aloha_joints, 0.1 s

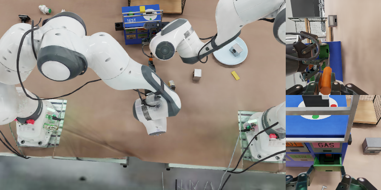R joints 33 31 27 -117 -91 139 123, 399 -2 76, 64 8 -76, 13 -99 0, 50. L joints -65 45 -27 -113 91 82 -63, 252 15 86, 98 12 -17, -17 2 -98, 18. Camera -250 19 1061, 34 2 -94, 6 -100 0
[-1.138, 0.792, -0.477, -1.978, 1.581, 1.428, -1.107, 0.21, 0.581, 0.534, 0.469, -2.042, -1.580, 2.431, 2.154, 0.60]

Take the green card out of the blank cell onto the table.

[-1.152, 0.800, -0.485, -1.965, 1.565, 1.411, -1.109, 0.00, 0.583, 0.506, 0.481, -2.083, -1.572, 2.434, 2.167, 0.44]
